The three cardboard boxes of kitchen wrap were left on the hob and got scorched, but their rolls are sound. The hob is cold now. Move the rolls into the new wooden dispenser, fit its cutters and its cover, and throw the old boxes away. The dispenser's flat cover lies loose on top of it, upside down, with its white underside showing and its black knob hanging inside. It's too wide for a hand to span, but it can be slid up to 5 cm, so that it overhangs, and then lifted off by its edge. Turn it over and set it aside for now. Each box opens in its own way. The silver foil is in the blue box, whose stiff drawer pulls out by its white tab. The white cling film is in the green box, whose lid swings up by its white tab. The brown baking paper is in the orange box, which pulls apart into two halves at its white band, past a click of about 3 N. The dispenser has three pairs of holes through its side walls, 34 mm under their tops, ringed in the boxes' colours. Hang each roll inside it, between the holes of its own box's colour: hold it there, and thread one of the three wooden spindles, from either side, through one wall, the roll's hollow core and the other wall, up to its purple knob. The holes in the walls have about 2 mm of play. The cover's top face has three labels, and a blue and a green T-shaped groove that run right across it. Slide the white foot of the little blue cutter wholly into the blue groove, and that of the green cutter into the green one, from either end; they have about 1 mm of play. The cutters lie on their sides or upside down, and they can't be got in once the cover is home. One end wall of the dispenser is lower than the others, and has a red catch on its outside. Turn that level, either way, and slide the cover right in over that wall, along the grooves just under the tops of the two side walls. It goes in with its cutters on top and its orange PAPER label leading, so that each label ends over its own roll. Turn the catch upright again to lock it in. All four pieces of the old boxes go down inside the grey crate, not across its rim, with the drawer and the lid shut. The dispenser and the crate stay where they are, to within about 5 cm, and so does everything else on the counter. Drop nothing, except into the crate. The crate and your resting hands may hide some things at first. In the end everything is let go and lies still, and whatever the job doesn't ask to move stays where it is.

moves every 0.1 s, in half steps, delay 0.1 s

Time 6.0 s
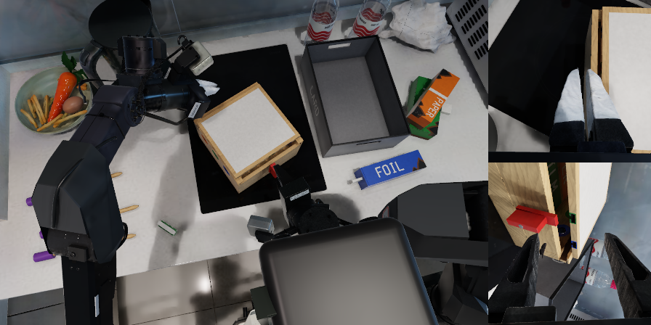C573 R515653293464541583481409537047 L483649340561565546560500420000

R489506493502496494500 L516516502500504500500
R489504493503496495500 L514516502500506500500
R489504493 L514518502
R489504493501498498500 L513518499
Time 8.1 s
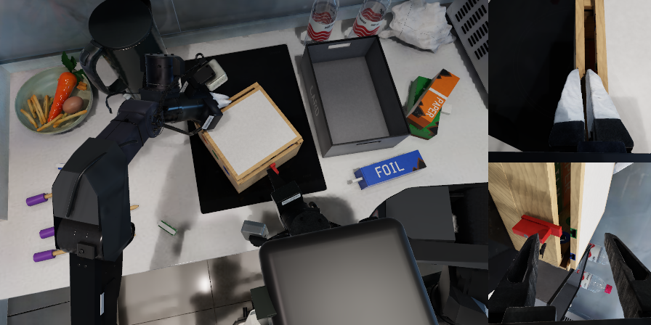C573 R513654291463541583476409535047 L490659337563564544557501418000

L524494465
L520494470
L512494478
L509492482
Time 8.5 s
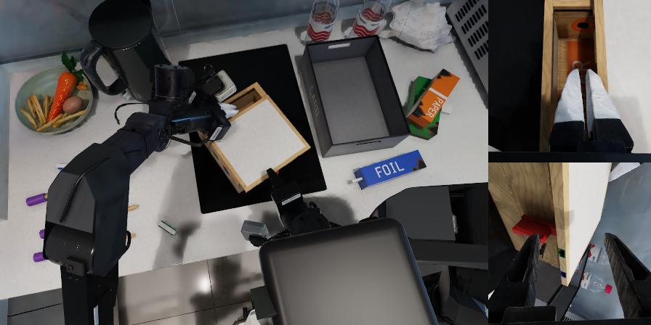C573 R513654291463541583476409535047 L494659332563564543557500418000

L497484487
L489474489
L468448487
L450428485
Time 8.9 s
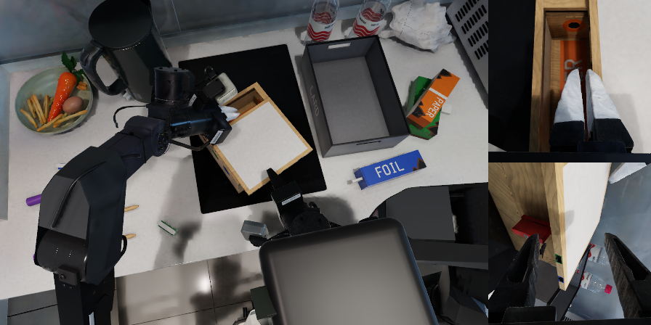C573 R513654291463541583476409535047 L493655329563565542556499417000

L443420487
L447422490
L468450496
L483474502
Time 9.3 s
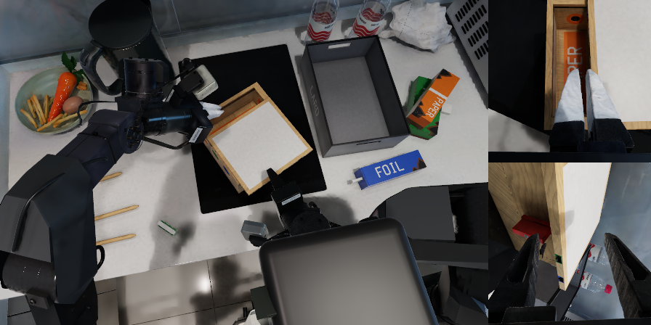C573 R513654291463541583476409535047 L484643326563565543557499418000

L493492502
L496500501
L496500501
L496500501
L496498501
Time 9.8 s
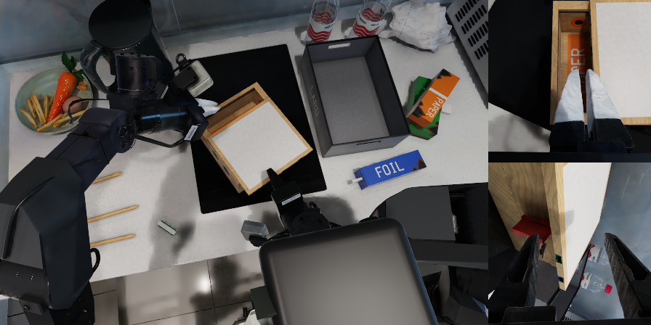C573 R513654291463541583476409535047 L484643326563565543557500418000

hold
hold
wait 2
R501508513500498500500
R500516525500494500500
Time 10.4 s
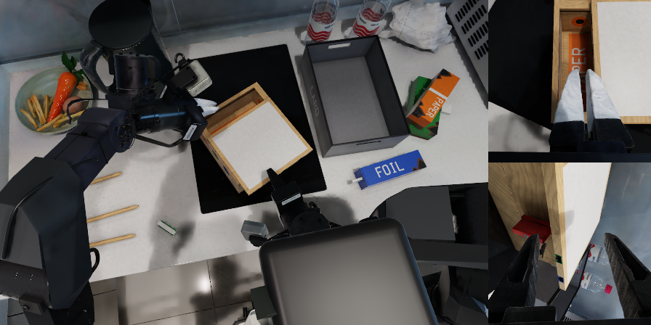C573 R512654291462541583476409534047 L483642326563565543557500418000

R498518531
R497516528
R492512523
R490508522
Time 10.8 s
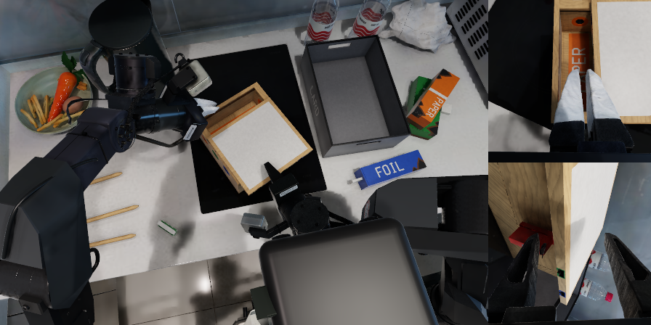C573 R511658296461542582475409534047 L483642326563565543557500418000

R494494515
R497482510
R496468507
R495458509
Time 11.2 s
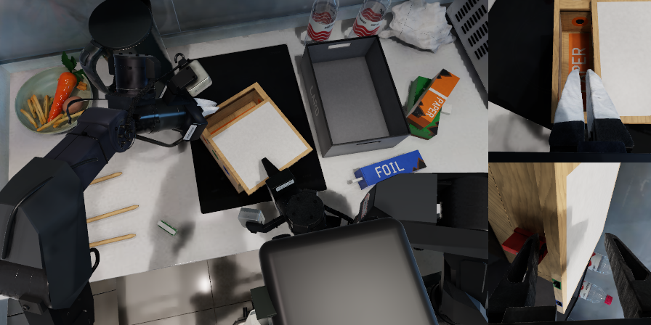C573 R511656298461543582474410535047 L483642326563565543557500418000

R495454509
R495450509
R495448509
R495450509
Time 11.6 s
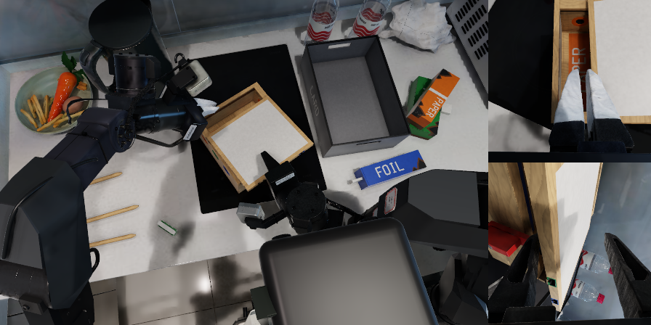C573 R510649300462543582473410535047 L483642326563565543557500418000

R497466505501500504460
R497482503501502502460
R499492502501502502468
R500494500501500502487
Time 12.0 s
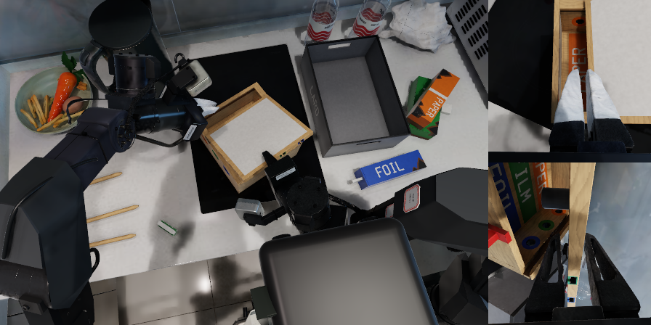C573 R509645301462542582475409534009 L483642326563565543557500418000

R500498500500498500492
R500500500500500500492
R500500500500500500492
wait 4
R505482491
R509466484500498500492
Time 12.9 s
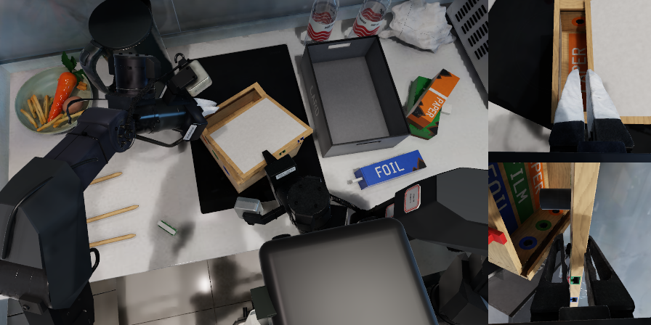C573 R510644300462542582475409534009 L483642326563565543557500418000

R522450471499488502492
R532438467501482504492
R541434463502478507492
R543438462501474504492
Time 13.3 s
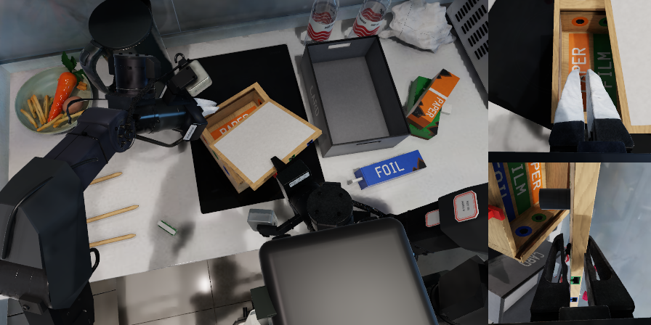C573 R515636294453543577470410531009 L483642326563565543557500418000

R532456473501482504492
R528460481500488506492
R525466478501484504492
R516474486491498518492
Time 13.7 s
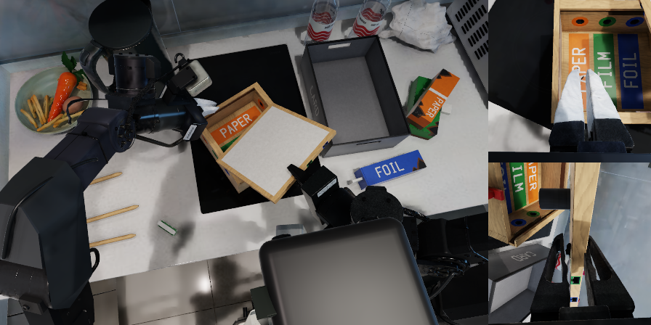C573 R521630288443543570465410527009 L483642326563565543557500418000

R507482498479516534492
R500490500462528550492
R500494500451536561492
R499492502448538565492
